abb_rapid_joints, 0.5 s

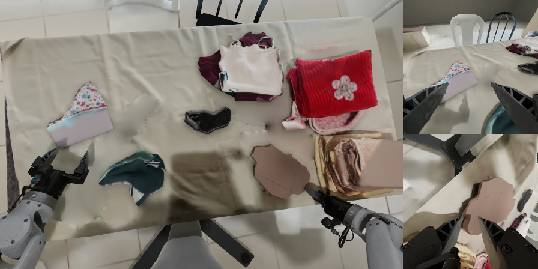R joints 11 44 -43 -96 -85 -52 -19, 131 -464 56, 42 38 -83, 53 64 56, 29. L joints 162 -29 -131 -132 -64 19 6, 352 305 180, 78 -20 -59, -25 -97 0, 83. Camera 284 -33 901, 11 -7 -99, -11 -99 6
T_ROB_R: MoveAbsJ [11.3,44.3,-42.8,-96.3,-85.2,-51.9,-19.2], vmax, fine, tool0;
T_ROB_R: g_MoveTo 28.6;
T_ROB_L: MoveAbsJ [161.7,-29.4,-131.1,-132.0,-64.0,19.0,5.9], vmax, fine, tool0;
T_ROB_L: g_MoveTo 82.6;

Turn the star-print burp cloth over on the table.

T_ROB_R: MoveAbsJ [-1.5,45.3,-31.3,-99.7,-81.9,-53.6,-23.8], vmax, fine, tool0;
T_ROB_R: g_MoveTo 28.5;
T_ROB_L: MoveAbsJ [159.9,-17.3,-135.2,-125.4,-50.5,28.2,-2.0], vmax, fine, tool0;
T_ROB_L: g_MoveTo 68.9;
